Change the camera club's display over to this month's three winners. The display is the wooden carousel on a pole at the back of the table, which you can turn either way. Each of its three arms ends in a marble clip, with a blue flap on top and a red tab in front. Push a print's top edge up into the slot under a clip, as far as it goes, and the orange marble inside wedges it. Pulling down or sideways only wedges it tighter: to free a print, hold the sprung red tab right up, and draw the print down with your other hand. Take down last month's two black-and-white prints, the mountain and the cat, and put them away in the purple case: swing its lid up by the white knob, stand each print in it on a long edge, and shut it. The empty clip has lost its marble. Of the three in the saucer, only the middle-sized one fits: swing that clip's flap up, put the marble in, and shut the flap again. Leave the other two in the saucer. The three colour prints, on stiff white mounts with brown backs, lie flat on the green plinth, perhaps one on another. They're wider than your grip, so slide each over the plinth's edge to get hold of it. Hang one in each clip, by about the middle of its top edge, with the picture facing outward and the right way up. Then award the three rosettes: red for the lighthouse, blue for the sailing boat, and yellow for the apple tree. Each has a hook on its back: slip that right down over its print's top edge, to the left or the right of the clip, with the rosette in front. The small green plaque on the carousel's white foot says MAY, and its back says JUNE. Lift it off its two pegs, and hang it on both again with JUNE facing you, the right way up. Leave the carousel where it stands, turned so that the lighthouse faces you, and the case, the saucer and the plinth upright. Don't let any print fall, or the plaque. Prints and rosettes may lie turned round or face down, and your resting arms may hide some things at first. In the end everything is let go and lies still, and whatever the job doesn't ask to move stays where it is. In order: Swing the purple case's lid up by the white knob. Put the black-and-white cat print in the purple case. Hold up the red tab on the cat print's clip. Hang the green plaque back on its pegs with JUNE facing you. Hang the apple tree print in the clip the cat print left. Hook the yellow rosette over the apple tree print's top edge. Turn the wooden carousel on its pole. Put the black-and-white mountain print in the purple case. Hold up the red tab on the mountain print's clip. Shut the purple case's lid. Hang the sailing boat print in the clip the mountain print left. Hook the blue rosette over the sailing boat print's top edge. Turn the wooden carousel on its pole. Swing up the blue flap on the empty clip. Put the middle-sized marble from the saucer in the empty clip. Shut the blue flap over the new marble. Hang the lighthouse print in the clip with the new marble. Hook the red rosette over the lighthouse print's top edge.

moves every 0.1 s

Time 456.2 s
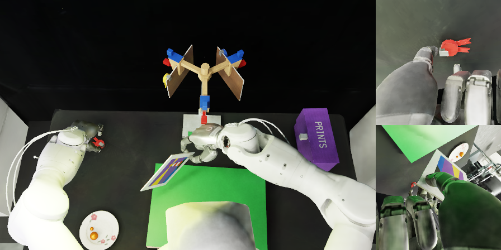C563 R500761350455586475544497410002e602715293 L413800382500600499491501600047e412704293

R516507513500508523500e516544473
R526511513502509519500e516539470
R532514511503510516500e515534468
R537516509503510513500e514528468
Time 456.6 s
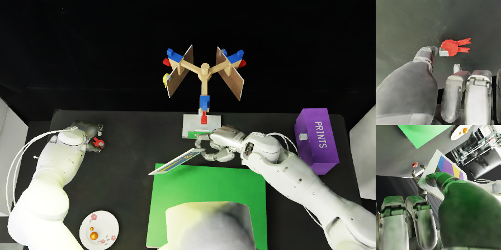C563 R512765356430570486530512405002e608732280 L413800382500600499491501600047e412704293

R538517506503509510500e512522470
R535517503504508507500e510517474
R530514501504506504500e508512478
R523511500502504502500e505508484
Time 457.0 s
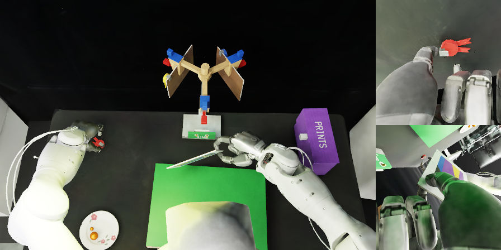C563 R525771357423563497519519404002e612738270 L413800382500600499491501600047e412704293

R514507500e503504491
R505502500e501501497
hold
hold
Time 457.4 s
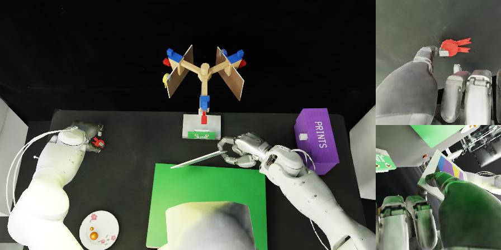C563 R528772357422563498518520404002e612739268 L413800382500600499491501600047e412704293

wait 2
R501502503500501501500e499501500
R501505510497503503500e494503505
R500509518493505506500e488504511
R500512526491506509500e482505516
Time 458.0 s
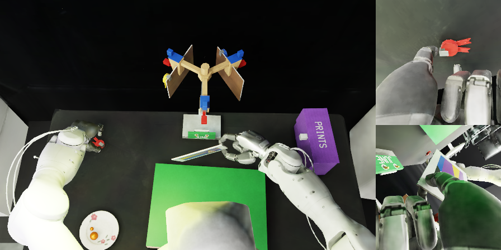C563 R529775363418558499511513401002e608740271 L413800382500600499491501600047e412704293

R499512531490507510500e477505520
R500512533489508511500e475503521
R500511533489508512500e473502522
R500510532490508511500e472501521
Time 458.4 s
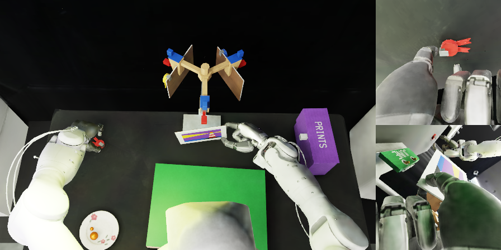C563 R530781378410543501497497400002e598742280 L413800382500600499491501600047e412704293

R499507528492508509500e474499518
R500504524494507507500e478498515
R501502518496506506500e483498511
R500501510498504504500e490498506
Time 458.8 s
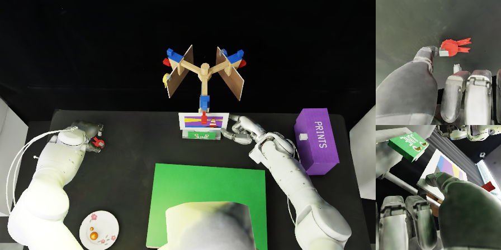C563 R530783387406534508488488401002e590741286 L413800382500600499491501600047e412704293

R499500503e496499503
hold
hold
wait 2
R501494503
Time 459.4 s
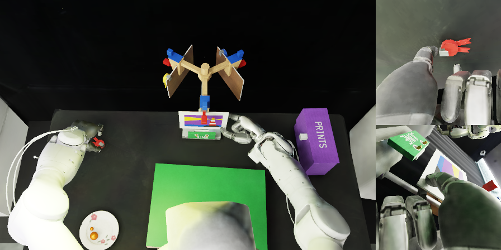C563 R530783387406533508487488402002e589741286 L413800382500600499491501600047e412704293

R501490505501499501500
R500492505
R498494505
R499492503
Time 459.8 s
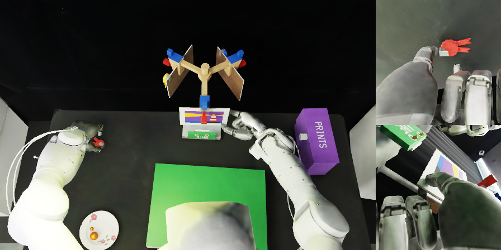C563 R530779389406533508488489401002e588739288 L413800382500600499491501600047e412704293

R499490500502500500500
R501489500503500501500
R501488500503501501500
R500492500
